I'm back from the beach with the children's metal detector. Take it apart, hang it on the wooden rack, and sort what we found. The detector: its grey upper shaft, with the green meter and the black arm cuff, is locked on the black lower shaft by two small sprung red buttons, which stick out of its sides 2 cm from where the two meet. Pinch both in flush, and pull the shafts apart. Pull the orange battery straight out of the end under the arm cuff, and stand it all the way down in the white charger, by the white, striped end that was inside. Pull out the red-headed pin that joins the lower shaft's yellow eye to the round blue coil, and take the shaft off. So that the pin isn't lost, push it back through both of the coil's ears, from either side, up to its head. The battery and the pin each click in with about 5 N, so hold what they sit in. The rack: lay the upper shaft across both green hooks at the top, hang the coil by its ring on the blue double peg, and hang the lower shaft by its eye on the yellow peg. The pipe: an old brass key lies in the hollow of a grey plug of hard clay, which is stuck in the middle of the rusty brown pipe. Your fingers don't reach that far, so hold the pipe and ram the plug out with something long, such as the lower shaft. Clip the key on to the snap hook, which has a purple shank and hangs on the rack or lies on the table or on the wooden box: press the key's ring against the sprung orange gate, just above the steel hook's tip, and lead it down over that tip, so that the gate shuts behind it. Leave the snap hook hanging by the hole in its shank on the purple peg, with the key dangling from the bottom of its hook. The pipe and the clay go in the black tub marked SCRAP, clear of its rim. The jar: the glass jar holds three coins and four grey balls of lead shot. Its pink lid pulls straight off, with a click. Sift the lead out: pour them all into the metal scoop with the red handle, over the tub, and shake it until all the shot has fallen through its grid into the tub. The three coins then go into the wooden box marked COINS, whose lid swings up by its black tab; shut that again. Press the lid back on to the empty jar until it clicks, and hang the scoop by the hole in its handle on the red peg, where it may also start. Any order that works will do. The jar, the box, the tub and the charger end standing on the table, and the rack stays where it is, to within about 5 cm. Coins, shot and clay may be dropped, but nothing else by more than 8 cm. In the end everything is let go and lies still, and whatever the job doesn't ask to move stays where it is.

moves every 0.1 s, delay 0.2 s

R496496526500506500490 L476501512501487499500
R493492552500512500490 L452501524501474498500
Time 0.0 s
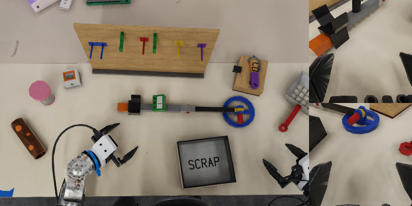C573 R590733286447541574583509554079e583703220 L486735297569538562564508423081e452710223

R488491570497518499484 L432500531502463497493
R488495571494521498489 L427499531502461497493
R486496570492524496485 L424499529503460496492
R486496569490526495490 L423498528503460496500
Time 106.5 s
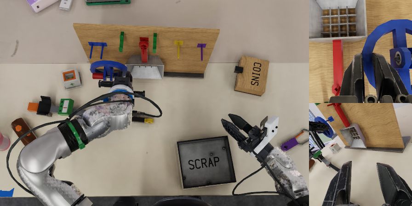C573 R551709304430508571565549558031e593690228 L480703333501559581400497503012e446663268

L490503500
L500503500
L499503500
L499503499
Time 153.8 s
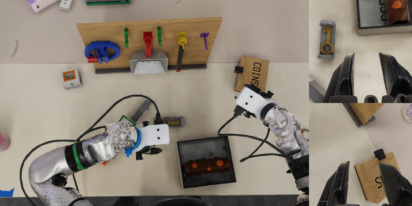C573 R569721322461569562537450579039e592681249 L511723290556583501503499400030e450683269

R565522451479469458500 L504519522495502522494
R567520449477470458500 L504517523497501523500
R568519445474471459500 L503515521499501524500
R568518443471472459500 L503513521501501525500
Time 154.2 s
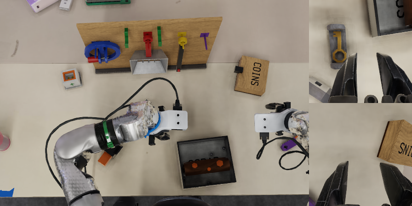C573 R591729305487595528473469591039e594675248 L516729299531595492498493400022e468678280

R548511460479483473500 L501511519503500526500
R528505477489493486500 L501508519505500526500
R513501490497500496500 L499505518508500526495
R508500495 L498503518510500526495
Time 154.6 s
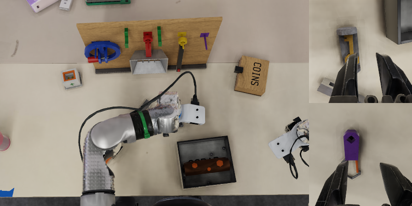C573 R603733294511599508448498586039e593674248 L520732303503600494496494400021e486674282

R508499495 L495501515508499518500
R507499495499503499500 L492499512505498509500
R506500496 L492498510503498503500
R503499499 L496498506503499502500
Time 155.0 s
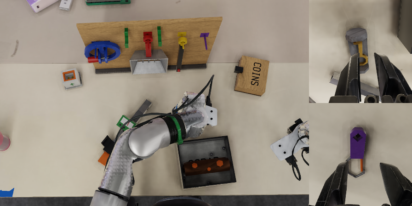C573 R605733293512599507449500586039e594674248 L520733306485599499496498400018e497673280

L497498505503500502500
L497498504502500502500
L498498503
L499499503
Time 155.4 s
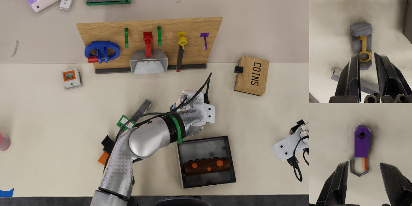C573 R605733293513599507450500586039e594674248 L519732307484599500496500400018e497673280

hold
hold
hold
hold
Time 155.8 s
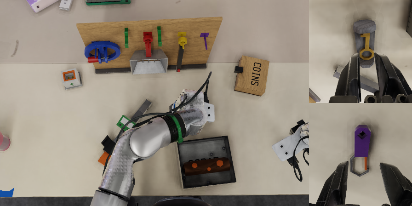C573 R605733293513599507450500586039e594674248 L519732307484599501497500400018e497674279

R501508500 L498512499
R503516500 L496525499
R505522500500501499505 L496525499
R506524499499502499505 L497516500
R505519498 L499506501
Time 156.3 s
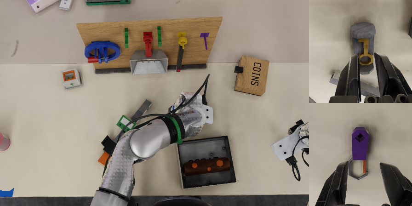C573 R605737293511599508451498587042e593676249 L518738307484599500496500400018e497676279

R504515498 L499504500
R503507499 L499502500500501500482
R501505499 L499502499500501500482
R501502499 L499502499500500500493
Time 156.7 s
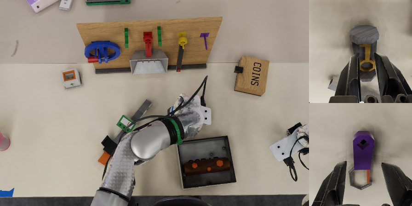C573 R606741293511599508452499588044e592678250 L518739307484599501497500400007e497678279

R500502499 L499502499500500500495
R500502499 L500502499500500500495
L500502499500500500495
R500501499499499499460 L499502499
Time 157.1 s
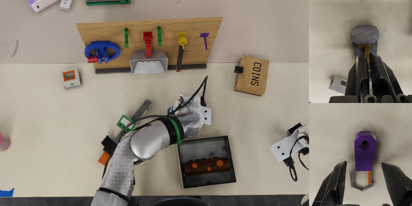C573 R607742293512599507452499588044e592679250 L518739307484599501496501400005e497678279

R500501500499499499460 L500502499
R500500500500499500469 L500502499
R500500500500500500479
R500500500500500500479
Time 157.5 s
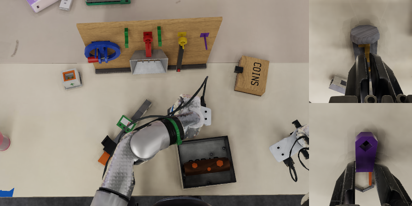C573 R607742293513599507452500588022e592679250 L518739307484599502496501400005e497678279

R501500500500501500479
hold
hold
L499501499
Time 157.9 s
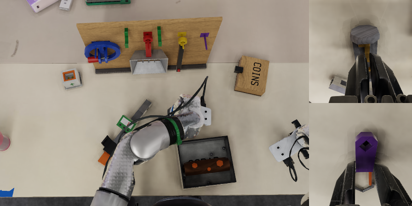C573 R607742293513599507452500588022e592679250 L518739307484599502496501400005e497678279

L499502499
L499502499
L499501499
L500501499
L500501499
L499501499
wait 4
R489485505503497502490 L500486500499499498495
R480470511506495504490 L501472501499498496495
R457471523512492510490 L511463510501489479495
R440481532517490515490 L521464518502481462495
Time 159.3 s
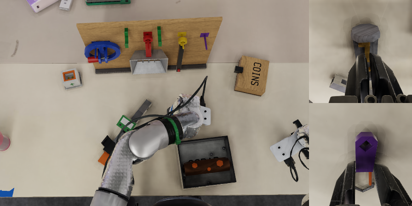C573 R606738294512599509450498587022e593678249 L517736308485599503497502400005e493677280

R429490534520490517490 L527465524504476450495
R427490533522491518490 L533463523505477447495
R425488530523493519490 L534457523507477446495
R425485528523494520490 L532451524509476446495
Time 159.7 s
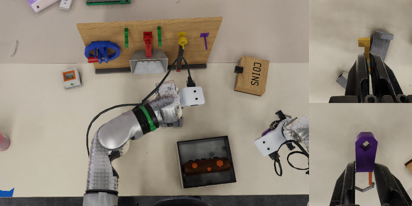C573 R581734304490594531444469576022e593678247 L522727316536593511529500404005e478680281

R425482525524496521490 L527445524510474446495
R425480522525497522490 L522441524510472447495
R427476518525499524490 L515447521507468450495
R427472515526501525490 L510454518504466452495e522551462
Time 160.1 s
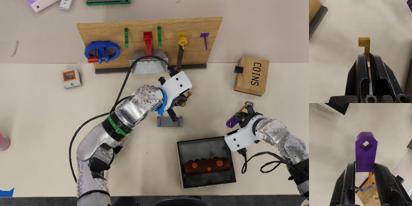C573 R555731311465578552453437562022e591686247 L529718323572558537556481420005e472696273

R428470514526504527490e478547499 L505464512503477468495e520532474
R429469514526506528490e468553500 L499472511505489484495
R456476511519505519490 L496481508506497497495
R484484507511503507490 L503487501504501498495
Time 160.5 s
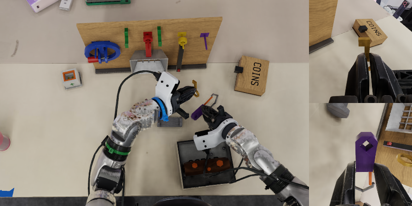C573 R531725314447550569479414546022e587696247 L530711326575533557566461435005e475707265

R498494501504500500490 L504488499503502498495
R496495498 L505488498503502498495
R496494498 L504491498502502498495
R496494499 L503495498
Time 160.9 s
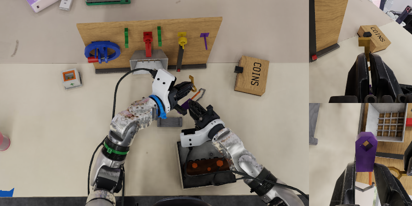C573 R529723317448542574485410540022e582703247 L530709327575531558566462435005e475707265

R497496499 L502497499
R498497499 L502499499
R498498499
hold
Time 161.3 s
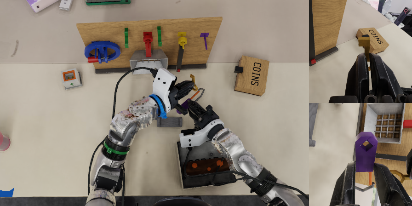C573 R528721316447540574485409539022e582703247 L531707327576530558565463434005e475706266

hold
hold
L501508498501498501495
L502516498502496501495
L501513499503496501495
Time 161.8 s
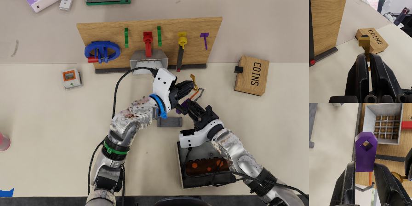C573 R527721316447540574485409538022e582703247 L531709326576530558565462434005e475707265

L499505502503497501495
L499504501
L500507499
L500510498
